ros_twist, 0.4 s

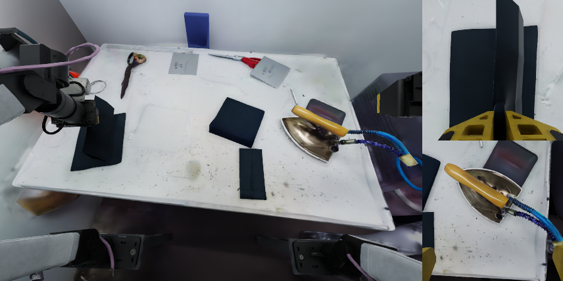R 273 -355 299, 44 -1 -90, -2 -100 1, 94. L 342 387 136, 36 26 -90, 22 -96 -19, 8. Camera 63 12 552, 46 2 -89, 2 -100 -1

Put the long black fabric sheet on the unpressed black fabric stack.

right_twist: {linear: {x: 0.000, y: 0.000, z: 0.000}, angular: {x: 0.00, y: 0.00, z: 0.00}}
right_gripper: {position: 0.094}
left_twist: {linear: {x: -0.019, y: 0.091, z: -0.069}, angular: {x: -0.08, y: -0.01, z: 0.00}}
left_gripper: {position: 0.000}
